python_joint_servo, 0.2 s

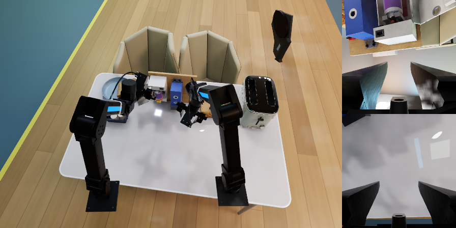R joints 19 120 79 -43 -14 -134, 366 -119 165, -3 23 -97, -51 -84 -19, 69. L joints -15 110 57 29 10 9, 494 85 298, 80 -41 -44, 49 86 9, 38. Camera -191 -28 1101, 54 0 -84, -4 -100 -3
right.servo_j([0.330, 2.099, 1.374, -0.749, -0.249, -2.331])
right.gripper.move(0.069)
left.servo_j([-0.267, 1.927, 1.003, 0.499, 0.175, 0.158])
left.gripper.move(0.038)

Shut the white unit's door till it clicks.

right.gripper.move(0.070)
left.servo_j([-0.122, 1.909, 1.089, 0.300, 0.448, 0.329])
left.gripper.move(0.027)
